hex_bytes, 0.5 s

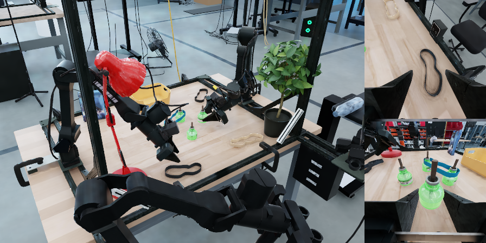R 91 739 1210, -88 39 -28, -31 -2 95, 46. L -27 715 893, 65 75 -8, 7 -17 -98, 67. Camera 784, 0 53 85, 100 1 0

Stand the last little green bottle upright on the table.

7457F38678048328248CD7867E69657EE80780FB26
